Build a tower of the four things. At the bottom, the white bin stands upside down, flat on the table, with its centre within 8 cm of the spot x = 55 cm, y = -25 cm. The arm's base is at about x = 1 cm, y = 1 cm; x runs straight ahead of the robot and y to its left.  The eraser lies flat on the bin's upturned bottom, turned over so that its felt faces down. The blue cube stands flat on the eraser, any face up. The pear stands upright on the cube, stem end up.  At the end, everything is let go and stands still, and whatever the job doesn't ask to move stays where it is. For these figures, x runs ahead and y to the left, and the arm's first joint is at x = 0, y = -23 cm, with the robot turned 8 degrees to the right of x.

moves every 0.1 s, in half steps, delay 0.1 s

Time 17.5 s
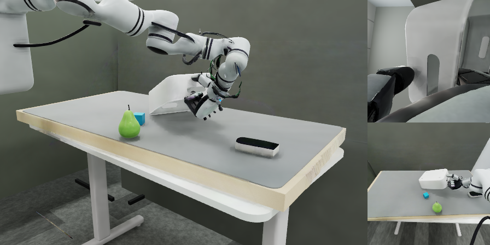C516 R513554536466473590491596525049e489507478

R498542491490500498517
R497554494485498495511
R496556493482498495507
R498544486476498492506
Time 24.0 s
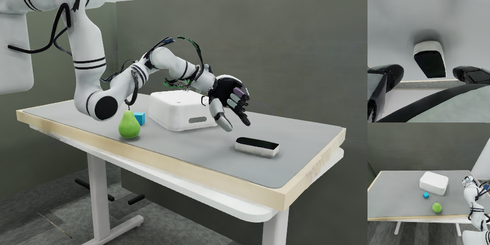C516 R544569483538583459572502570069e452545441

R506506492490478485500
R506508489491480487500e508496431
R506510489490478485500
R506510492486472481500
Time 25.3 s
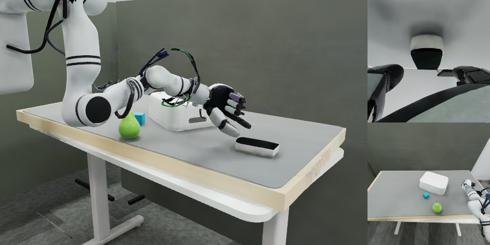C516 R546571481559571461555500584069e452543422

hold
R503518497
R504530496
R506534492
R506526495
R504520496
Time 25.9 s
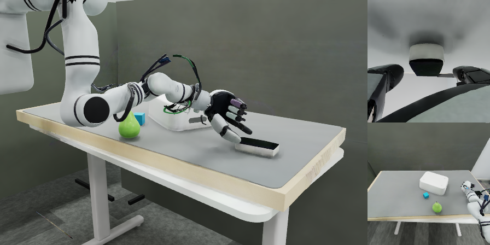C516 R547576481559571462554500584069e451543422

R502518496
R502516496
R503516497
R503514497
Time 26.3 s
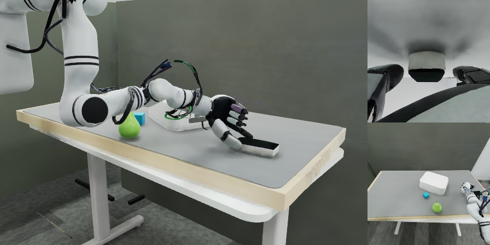C516 R548580480559571462554500584069e451544422

R503512497
R503504500
hold
hold
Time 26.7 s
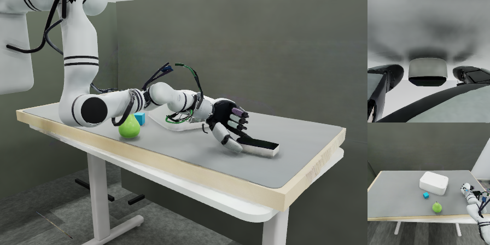C516 R548582480559571461554500584069e450544422

hold
R501500501501500501460
R500500500501500501460
R500500500500500500460
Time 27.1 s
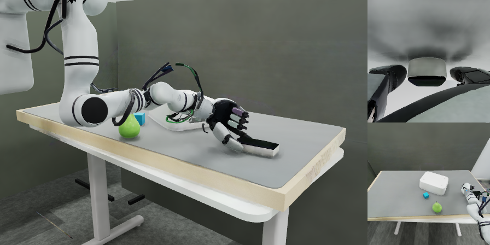C516 R548582480559571462555500584052e451544422

R500500500500500500460
R500500500500500500460
R500500500500500500460
R495472507508500515490
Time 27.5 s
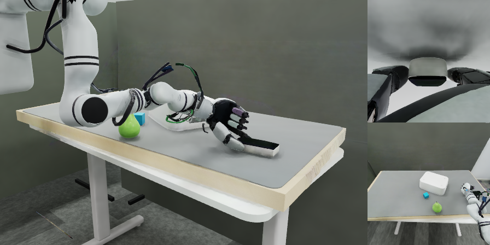C516 R548582480559571462555500584052e452543422

R491444516515500529490
R487430533518500532490
R482434543519500534490
R490458531512498519490
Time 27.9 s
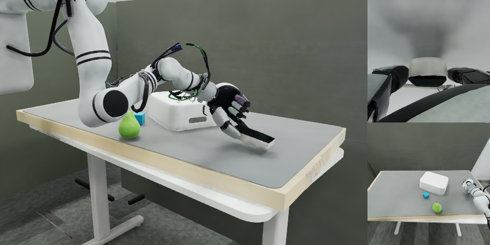C516 R545573484542585470555502583052e463541419

R501480510
hold
hold
hold
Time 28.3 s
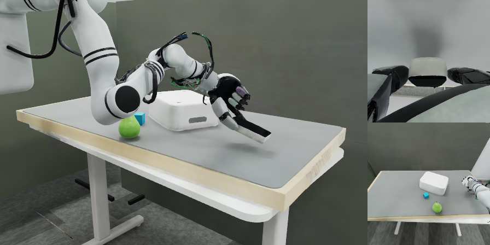C516 R545569487538588473554502584052e470539422

R487478525508500515490
R473454551515500529490
R471432569521500532490
R468432569521500532490
R465436569521498532490
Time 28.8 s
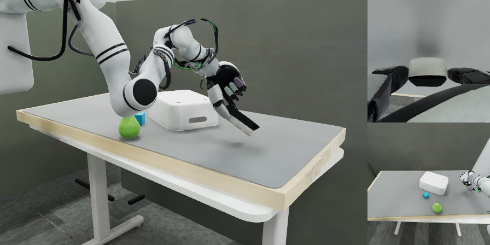C516 R538561496519596482554504584052e478536430

R465436569522498534490
R464438567522500534490
R462438566522500534490e540462550
R459442566521498532490e534464544
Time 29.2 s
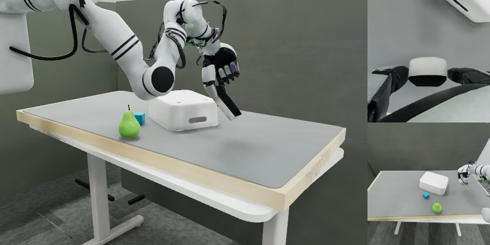C516 R529548512491600500552505585052e488530444

R462444563521498532490
R463452560520498531490
R463458557518498529490
R469470544514498522490
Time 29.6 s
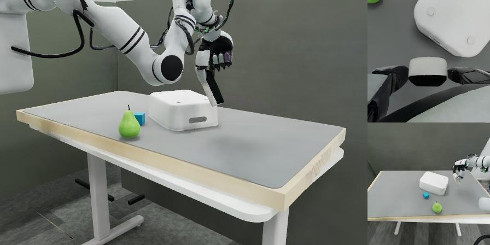C516 R522538524470595513551504586052e492525452

R471474545514500522490
R464474553517500528490
R471478545516498521490
R469482546517500522490
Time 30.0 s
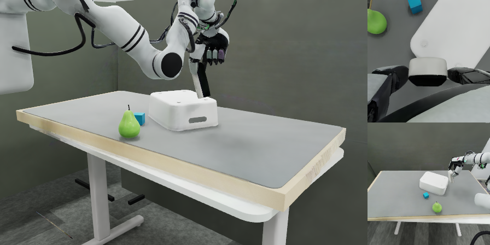C516 R516534532456587521549503587052e491523458

R463484555518500529490
R469486544514498522490e492502512
R472490547514500522490e488506511
R467496556518500527490
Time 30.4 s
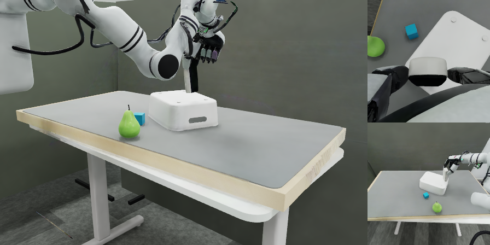C516 R510531540444577529549503587052e489524461

R468500545514500522490
R469504546514500522490
R467508556517500528490
R472510544513500523490
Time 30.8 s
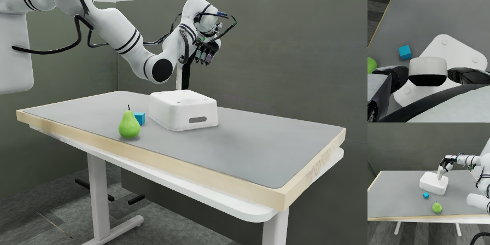C516 R504532552431561538549501587052e483527464

R474512542514500525490
R473516554520500531490
R469526555521500538490
R473526548522500539490
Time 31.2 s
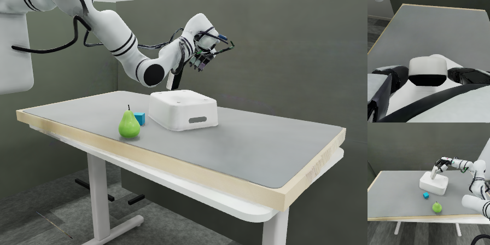C516 R499534560422545543548500588052e479528467

R488524532521502538490
R496522520521502538490
R520532498505502512490
R536540484490500485490
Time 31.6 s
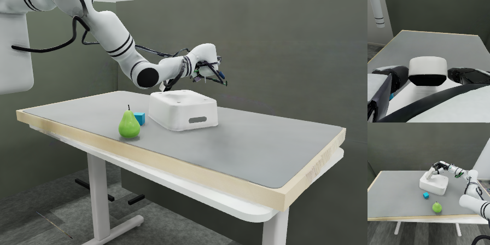C516 R498541565415522548549499587052e476529468

R538526482490500480490
R529528485484502476490
R525532486479500468490
R526538484475500460490e511502482
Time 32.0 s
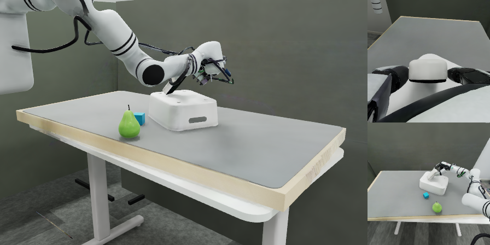C516 R504545563419536546549499587052e480528467

R525542483475500460490e509504484
R522546483477500462490
R518544484478500466490
R509532489484500476490
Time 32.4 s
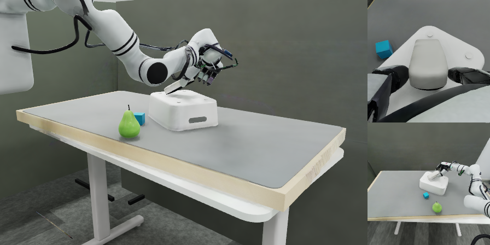C516 R509551560434565538549499587052e481528465

R505528493490500485490
R503526495492500488490
R502524496492500488490
R502520496492500491490
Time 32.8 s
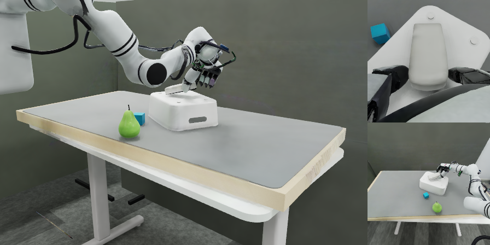C516 R510556559441573534549499587052e480529464

R502518496493500493490
R503518497493500490490
R503518497493500490490
R501514499496500493490
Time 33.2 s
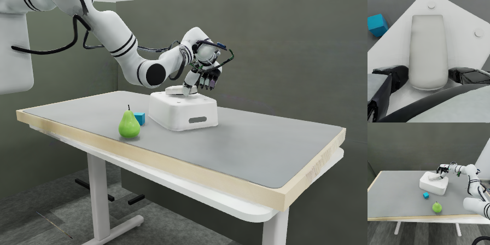C516 R511558558445578531549499587052e480529464

R501508499
R500504500
R499504499
hold
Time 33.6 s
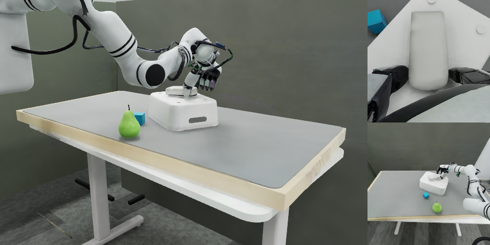C516 R511559558446578531549499587052e479530464

hold
hold
hold
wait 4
R500500500499500501525
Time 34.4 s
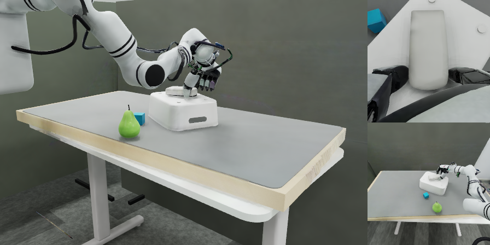C516 R511559558447579531549499587052e479530464

R500500500499500501525
R501498501500498500521
R504496502503500500512
R503496500501500501508
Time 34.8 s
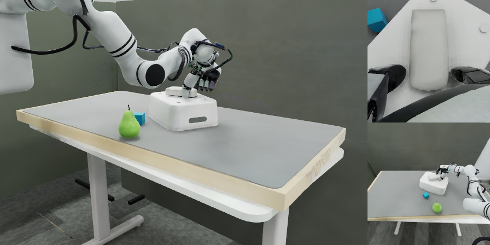C516 R511560558446579530549500587065e479530464

R503498500500500500506
R500498500500500500505
R500498500500500500505
R500500500500500500505
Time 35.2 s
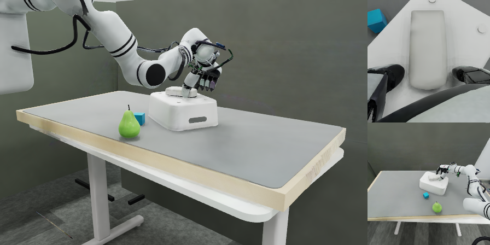C516 R511559558446578530549500587067e480529464

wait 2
R507466493500498494495
R513432488498496489495
R491432487497492473500
R460458485494488463500
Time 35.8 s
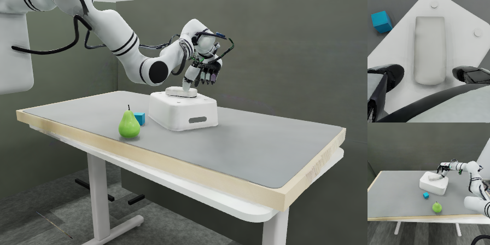C516 R512549556453583529547496588068e480529464

R430486482490488468500
R427494482490490471500
R437494484493490474500
R434498484493490477500e478518490
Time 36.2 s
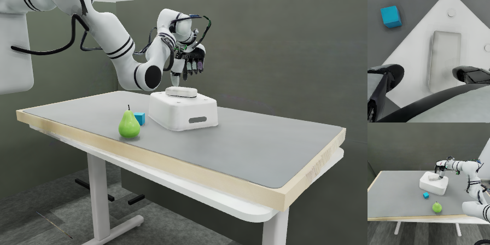C516 R500547553468592521539493592067e476532464

R432504481491492475500e476516492
R433506482491492475500
R433510482491492475500
R433516482490492474500
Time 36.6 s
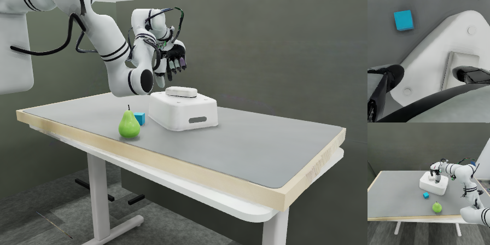C516 R486547550486598513532492594067e470535463

R440516484491492478500
R444524488490494477500
R443534490489494472500
R449528491490492480500
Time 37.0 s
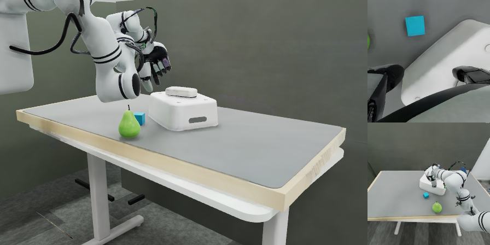C516 R476551547502600507526493596067e463538463

R459536496490494480500
R465544499491496475500
R459548499490494480500
R474540501492496483500
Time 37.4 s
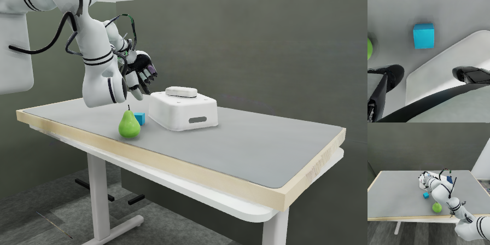C516 R467559547518598500521496598067e455540461

R484536503494498487500
R489532502495498488500
R493526501498498491500
R493522501497498494500
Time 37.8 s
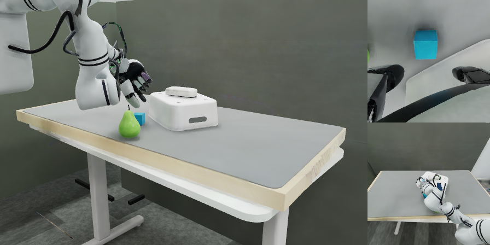C516 R464566547528596496519498598067e451541460

R494518500497498494500
R493514501497498494500
R493516501
R493516501497500497500
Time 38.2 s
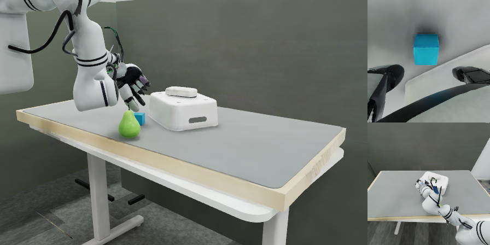C516 R463569547532595495517499598067e450542459

R494512500497500494500
R496506501
R496502501
hold
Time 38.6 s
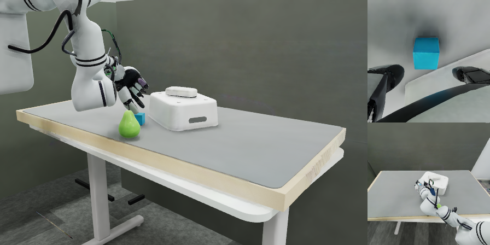C516 R463571548534594494517500598067e449542459

hold
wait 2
R499518501
R500530503
R501532501
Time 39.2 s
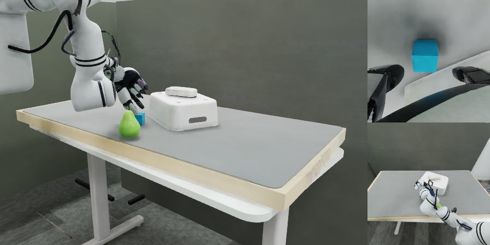C516 R462573548533594494518500598067e449542458

R503524503
R503520503
R503518500
R503516500
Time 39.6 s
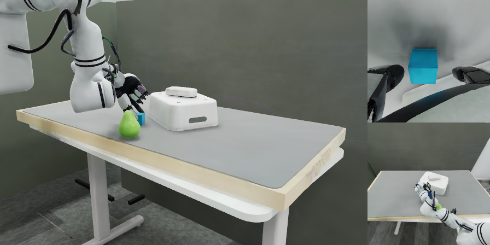C516 R462578549534594494517500598067e449542457

R501514501
R503514503
R501512501
R503506500
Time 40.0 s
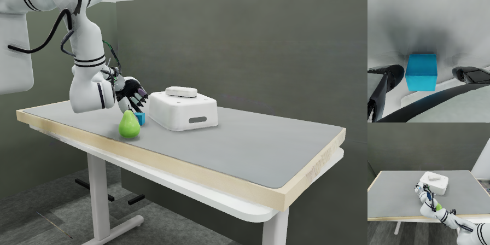C516 R462581549534594494517500598067e449543456

hold
hold
hold
R501500499500500500460
R501500499500500500460
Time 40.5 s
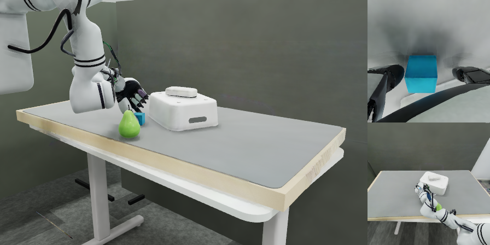C516 R462581549534594494517500598056e449543456

R500500500500500500460
R500500500501500501463
R500500500501500501466
R500500500500500500466
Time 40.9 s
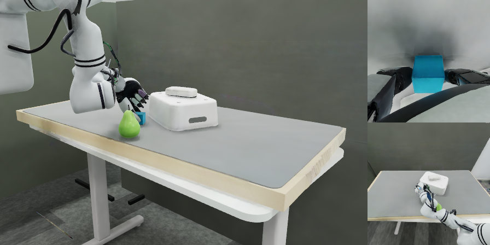C516 R462581549534594494517500598037e449542457

R500500500500500500466
hold
R501454499497494503490
R504410499494490503490
R517382507500486503490
R527388503501484501490
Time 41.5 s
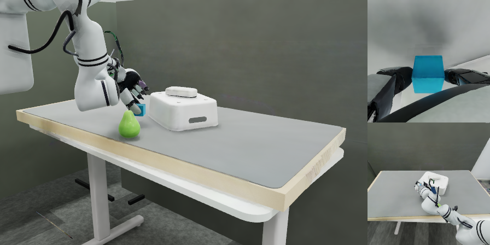C516 R463570548534594493511503599037e452541460

R551400509500482500490
R566408516501480499490
R572432521501484499490
R568452522503488500490
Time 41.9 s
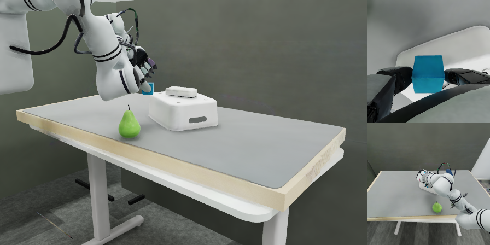C516 R473552550535594498498503600037e465535467

R565466522501488499490
R542476514501494499490
R542484517503496500490
R552484526503490500490
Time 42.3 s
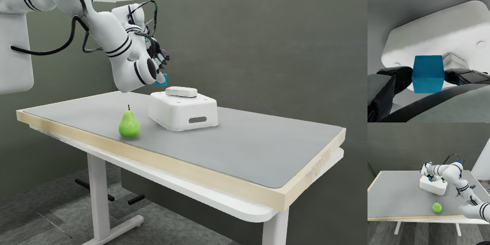C516 R483546554535594501491503600037e475530469

R567480526503494500490
R544484519501496501490
R533494516501496501490
R532500517
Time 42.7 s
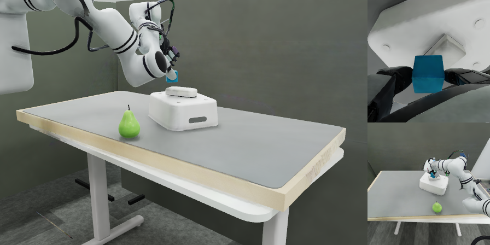C516 R493543559535594504485502599037e482525469

R533500516501498501490
R525498513
R521498511503498500490
R518500508
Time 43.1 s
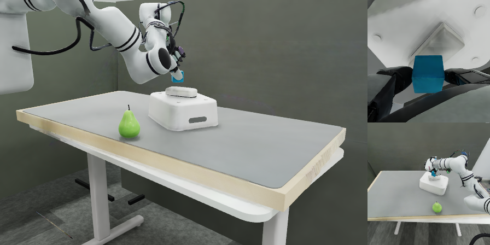C516 R499544561534594505483501599037e484523468

R517500507501498501490
R515498508
R515496508
R512498508
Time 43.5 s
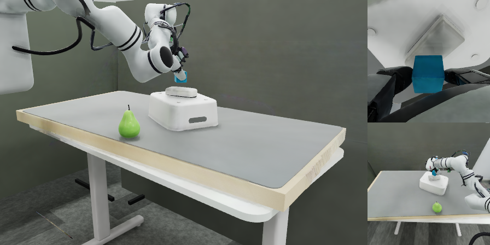C516 R501544563534594505482501598037e485522468

R510498505
R505496503e509494495
R504496502e509494495
R503496500
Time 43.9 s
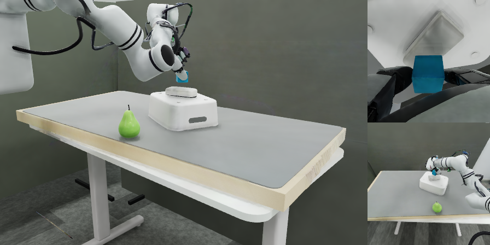C516 R502544563534594506482501598037e486522468

hold
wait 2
R500508500
R500518500
R500522497
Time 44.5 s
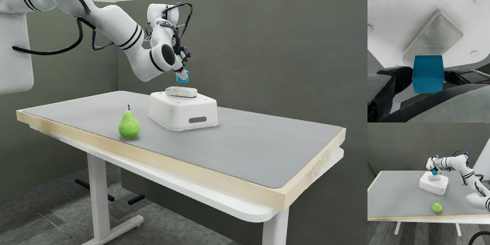C516 R502545563534594506482500598037e486522468

R502522496
R500520497
R500520497
R500518497
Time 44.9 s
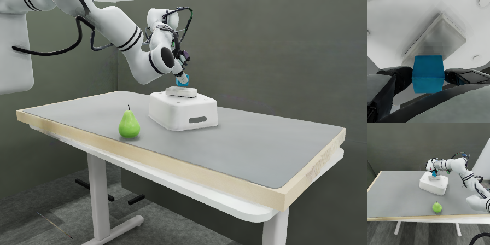C516 R502548563534594506482500598037e486523466

R500514497
R501510499
R501506499
hold
